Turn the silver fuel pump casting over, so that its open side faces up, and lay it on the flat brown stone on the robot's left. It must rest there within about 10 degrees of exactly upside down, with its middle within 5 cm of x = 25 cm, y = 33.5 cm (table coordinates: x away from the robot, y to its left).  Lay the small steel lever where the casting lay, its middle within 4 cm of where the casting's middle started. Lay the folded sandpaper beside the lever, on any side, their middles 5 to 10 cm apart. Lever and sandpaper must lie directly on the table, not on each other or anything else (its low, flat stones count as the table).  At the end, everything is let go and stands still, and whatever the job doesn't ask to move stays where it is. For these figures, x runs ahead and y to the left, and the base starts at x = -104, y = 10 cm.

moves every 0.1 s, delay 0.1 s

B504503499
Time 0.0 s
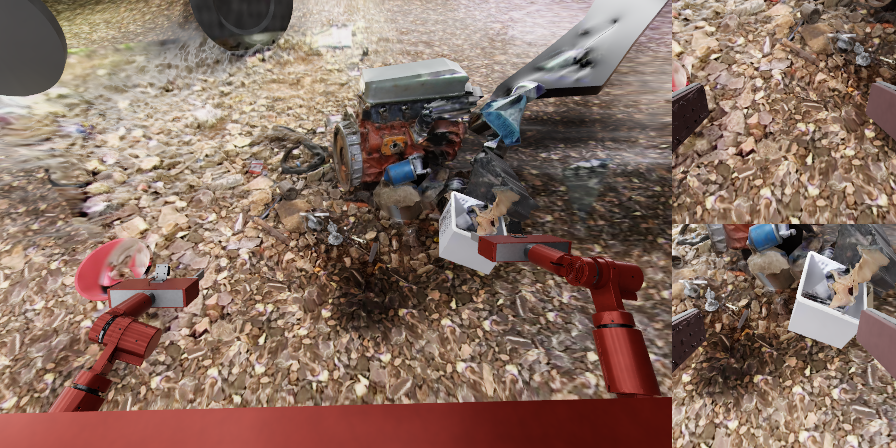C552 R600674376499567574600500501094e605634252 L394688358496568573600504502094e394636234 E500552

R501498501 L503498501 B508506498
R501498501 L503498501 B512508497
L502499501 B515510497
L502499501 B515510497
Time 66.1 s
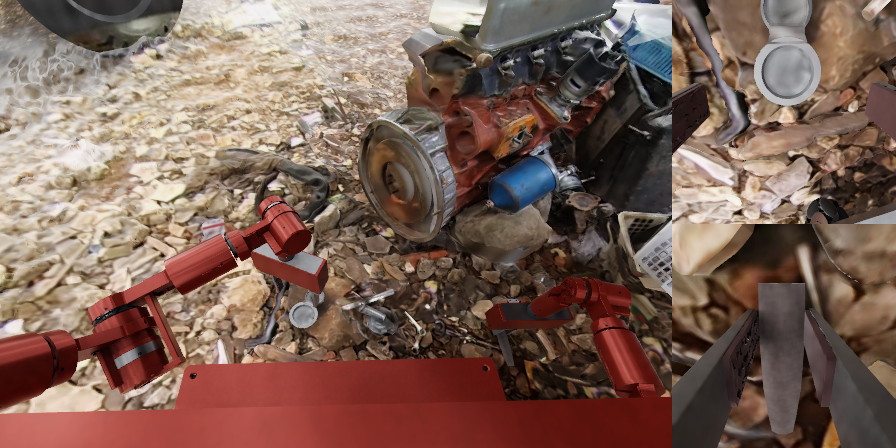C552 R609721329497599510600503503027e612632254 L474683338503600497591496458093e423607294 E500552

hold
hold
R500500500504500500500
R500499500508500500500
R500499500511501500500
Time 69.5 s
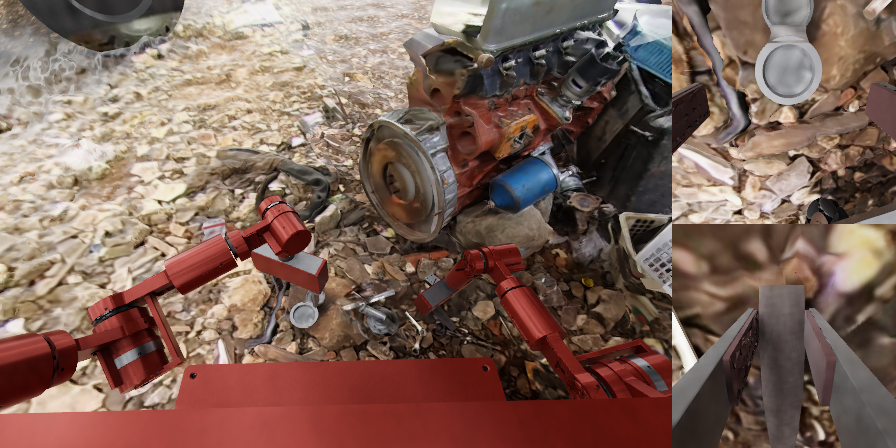C552 R564718347497599516584494554027e590627273 L474683338503600497591496458093e423607294 E500552

R499502500
R499503500
R500503500
R500502500
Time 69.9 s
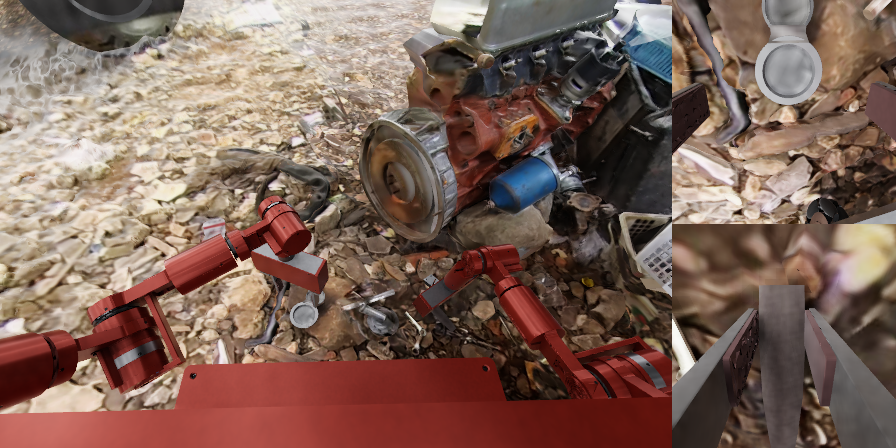C552 R564719347497599515584494554027e589627274 L474683338503600497591496458093e423607294 E500552

R500502501
R500503501
R500503500
R500502500
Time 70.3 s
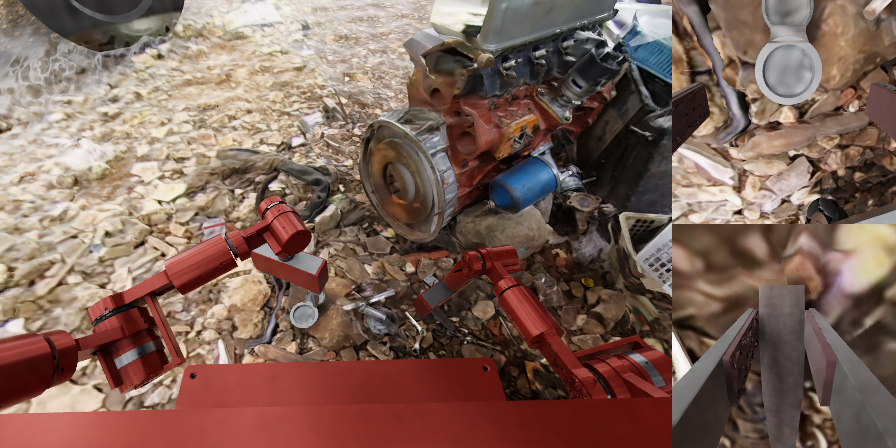C552 R564720348497599515584494554027e589627274 L474683338503600497591496458093e423607294 E500552

R500502501
R500500500
R500500500
hold
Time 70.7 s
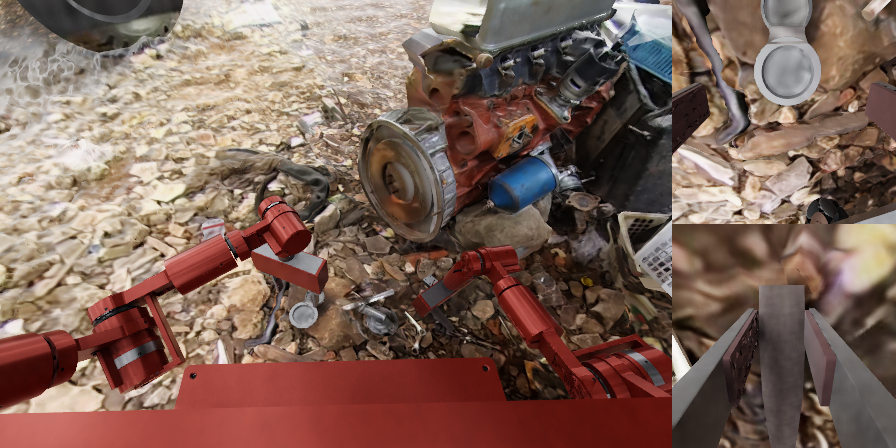C552 R564720348497599515584494554027e589627275 L474683338503600497591496458093e423607294 E500552

R500500499
R500498499
R500499499
R501500500500500500517
R500500500500500500517
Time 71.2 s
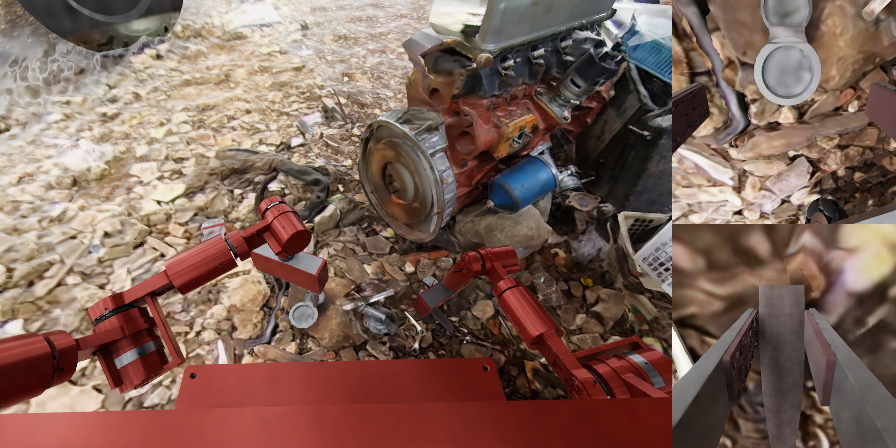C552 R564720347497599515584494554032e589627274 L474683338503600497591496458093e423607294 E500552

R500501500500500500505
hold
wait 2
R500494500
R500488500
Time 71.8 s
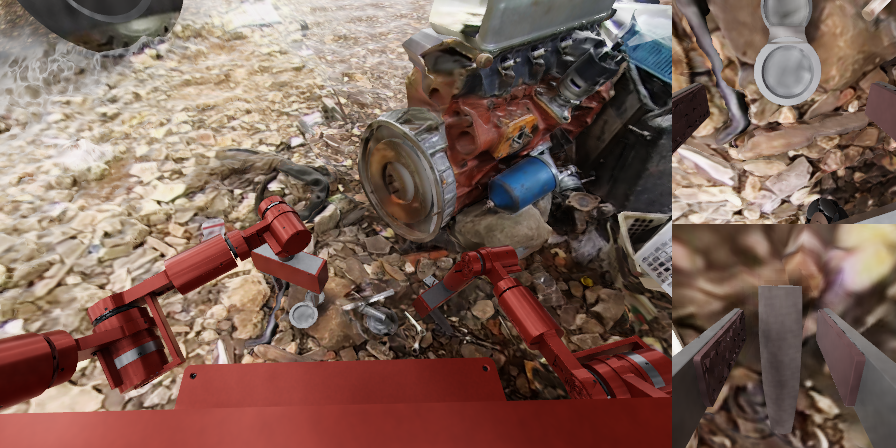C552 R564720347497599515584494554043e589627274 L474683338503600497591496458093e423607294 E500552

R499479499
R498472498
R495465497500500500521
R493459495500500500521
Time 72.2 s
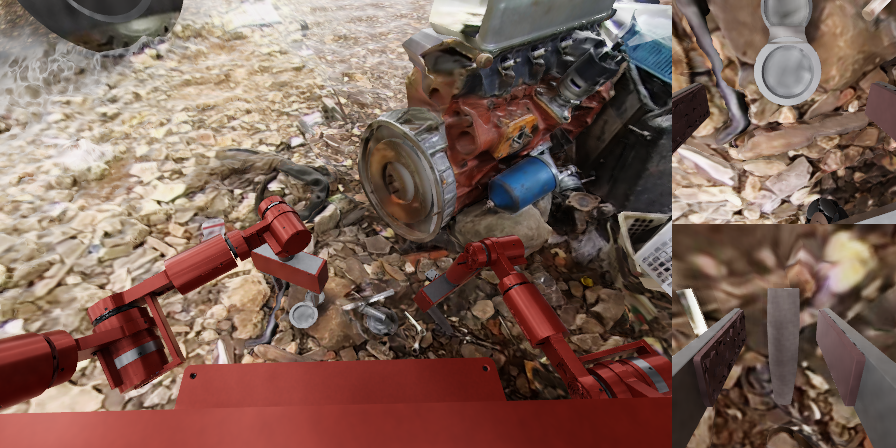C552 R562709347497599515583494555050e590628273 L474683338503600497591496458093e423607294 E500552

R493463495500500500518
R494469496500501500512
R496478497500501500508
R497486498500500500505
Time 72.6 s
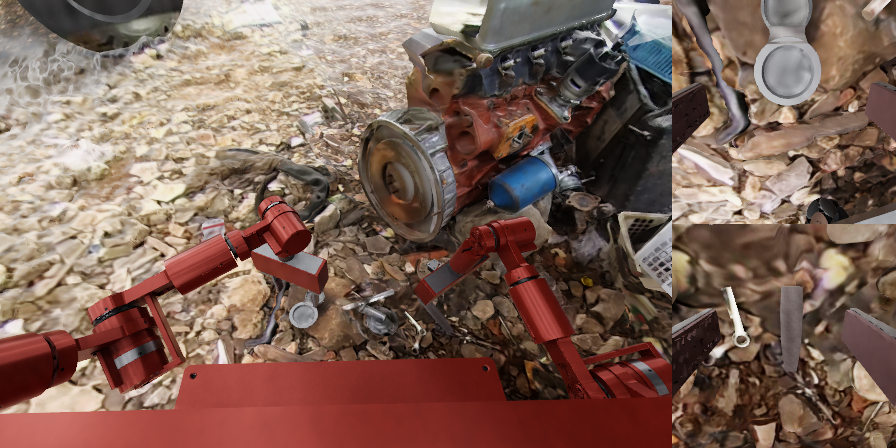C552 R560694345497599515584494554077e590628272 L474683338503600497591496458093e423607294 E500552

R499493499
hold
hold
hold
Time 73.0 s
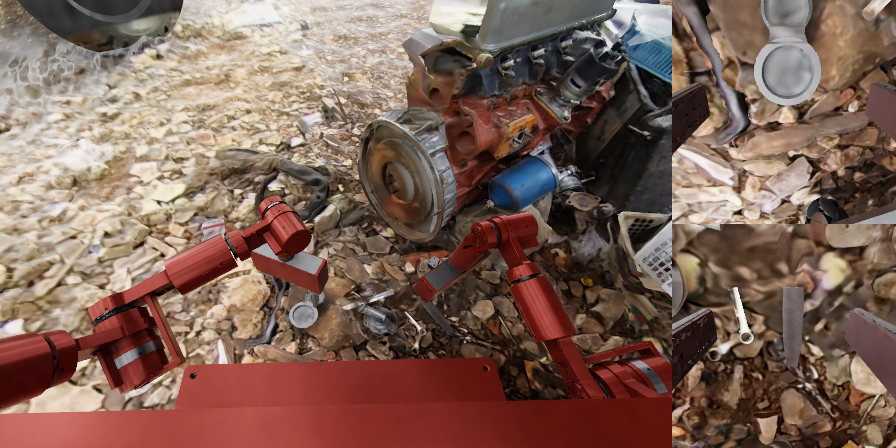C552 R560692344497599515584494554080e589628273 L474683338503600497591496458093e423607294 E500552

hold
hold
hold
hold
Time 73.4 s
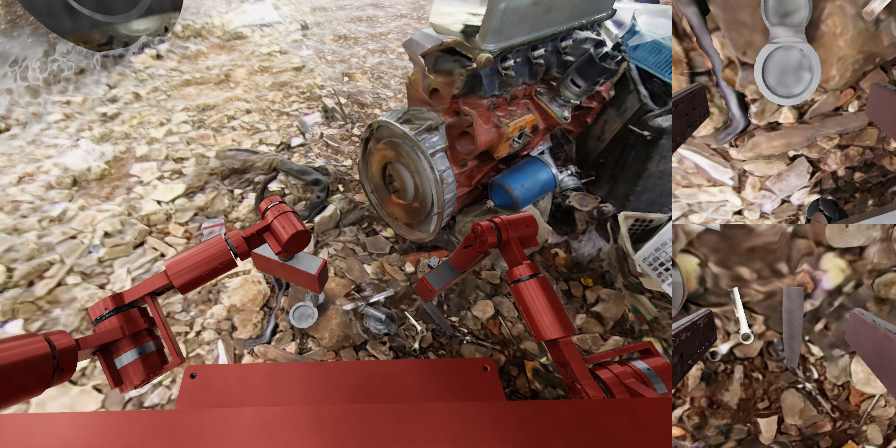C552 R560692344497599515584494554080e589628273 L474683338503600497591496458093e423607294 E500552

hold
hold
hold
hold
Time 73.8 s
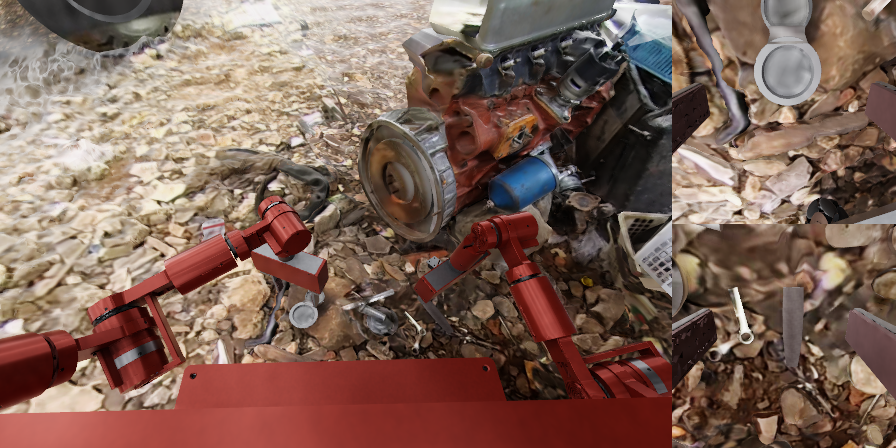C552 R560692344497599515584494554080e589628273 L474683338503600497591496458093e423607294 E500552

hold
hold
hold
hold
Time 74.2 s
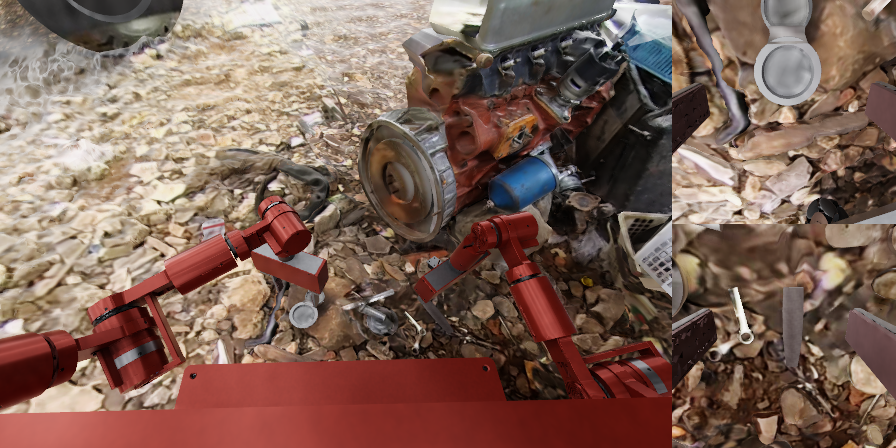C552 R560692344497599515584494554080e589628273 L474683338503600497591496458093e423607294 E500552

done
